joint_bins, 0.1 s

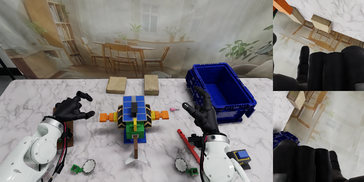R joints -106 -71 81 -104 -11 -1 -22, 476 -198 227, 58 79 20, -81 55 19, 91, tips -62 -92 199, -52 -220 200, -30 -137 94, -13 -136 82, 2 -128 80. L joints 94 -65 -81 -92 40 -5 2, 511 182 153, 26 -84 -48, 96 28 2, 54, tips -49 133 191, -36 193 188, -29 139 86, -18 136 76, 1 130 70. Camera 86 -10 715, 68 0 -73, -1 -100 0

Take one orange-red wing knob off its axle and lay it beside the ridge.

128 128 128 128 128 128 128 255 128 128 128 128 128 128 128 128 128 128 128 128 128 128 128 126 128 127 126 121 134 114 84 131 132 127 131 124 127 128 128 128 128 128 128 128 128 128
